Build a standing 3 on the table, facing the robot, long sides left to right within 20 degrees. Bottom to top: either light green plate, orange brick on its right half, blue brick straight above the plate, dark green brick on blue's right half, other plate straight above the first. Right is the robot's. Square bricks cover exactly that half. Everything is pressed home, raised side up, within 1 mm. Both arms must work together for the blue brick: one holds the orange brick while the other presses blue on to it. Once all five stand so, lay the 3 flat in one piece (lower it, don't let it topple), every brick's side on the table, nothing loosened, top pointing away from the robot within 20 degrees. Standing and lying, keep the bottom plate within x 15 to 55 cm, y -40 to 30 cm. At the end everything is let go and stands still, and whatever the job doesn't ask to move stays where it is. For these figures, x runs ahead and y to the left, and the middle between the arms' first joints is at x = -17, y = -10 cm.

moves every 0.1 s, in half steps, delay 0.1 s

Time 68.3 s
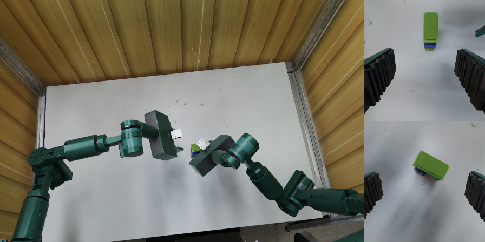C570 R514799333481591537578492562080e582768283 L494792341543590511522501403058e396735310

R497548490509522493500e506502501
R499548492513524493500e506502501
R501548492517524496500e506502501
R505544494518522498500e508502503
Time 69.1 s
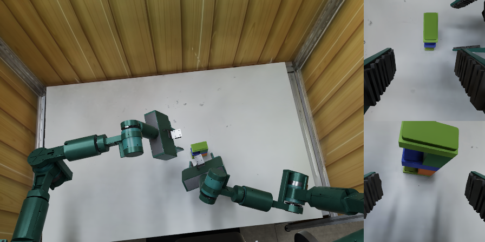C570 R516818331500579561593478528080e584768284 L494792341543590511522501403058e396735310

R505528509529510509500e510502505
R505526509529508509500e506500505
R501520510529504513500e506500505
R499516510527502515500e508500505
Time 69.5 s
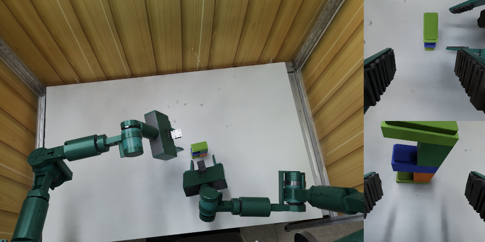C570 R516823332499564577597482517080e586769285 L494792341543590511522501403058e396735310

R497514510525498515500e506500505
R497512508525496515500e506500505
R495510508523496515500e504500504
R493506507519494514500e504500504
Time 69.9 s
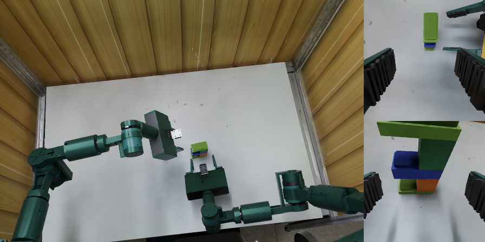C570 R516826334491548587598490515080e587769286 L494792341543590511522501403058e396735310

R493504505517492514500e505500507
R495504506515492512500e506500505
R495504506511494509500e504500504
R496502504509494509500e502500504
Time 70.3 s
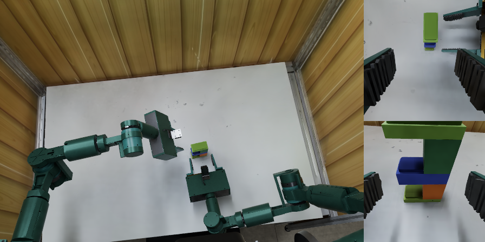C570 R515827335483538591598497520080e587769286 L494792341543590511522501403058e396735310

R496502502505494507500e504500502
Re502500502
Re500500500
hold
